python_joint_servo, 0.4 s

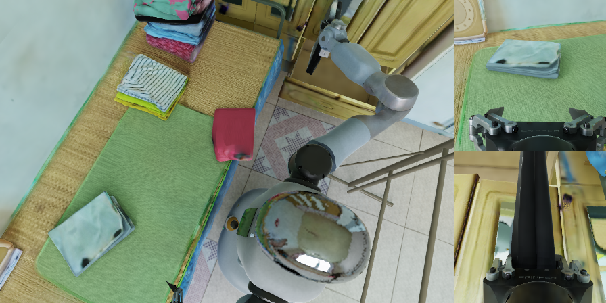R joints -146 33 102 75 -66 10 -37, 46 -1007 255, 4 -84 -54, 100 4 1, 51. L joints 111 -77 -73 -137 -19 34 39, 303 335 180, 79 -20 -58, -26 -97 -2, 103. Camera 144 50 1233, 11 -28 -95, -93 -37 0
right.servo_j([-2.543, 0.580, 1.774, 1.308, -1.154, 0.176, -0.647])
right.gripper.move(0.051)
left.servo_j([1.943, -1.344, -1.275, -2.386, -0.326, 0.595, 0.674])
left.gripper.move(0.103)

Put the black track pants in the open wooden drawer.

right.servo_j([-2.458, 0.517, 1.546, 1.220, -1.137, 0.052, -0.589])
right.gripper.move(0.011)
